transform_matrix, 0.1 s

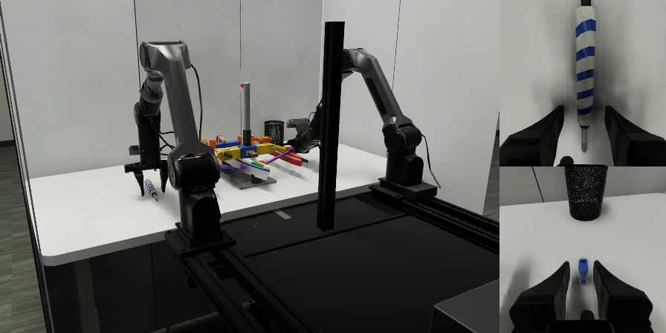R 471 -267 34, 86 -12 -50, -14 -99 0, 27. L 361 293 20, 0 0 -100, -13 -99 0, 49. Camera -816 626 453, 84 -46 -29, -49 -87 -1
right matrix: 0.492 -0.142 0.859 0.471 -0.072 -0.990 -0.122 -0.267 0.868 -0.002 -0.497 0.034; gripper: 0.027
left matrix: 0.992 -0.127 -0.002 0.361 -0.127 -0.992 0.003 0.293 -0.003 -0.003 -1.000 0.020; gripper: 0.049

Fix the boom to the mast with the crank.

right matrix: 0.491 -0.149 0.859 0.473 -0.077 -0.989 -0.127 -0.268 0.868 -0.004 -0.497 0.033; gripper: 0.000
left matrix: 0.992 -0.126 -0.001 0.362 -0.126 -0.992 0.003 0.292 -0.001 -0.003 -1.000 0.012; gripper: 0.007
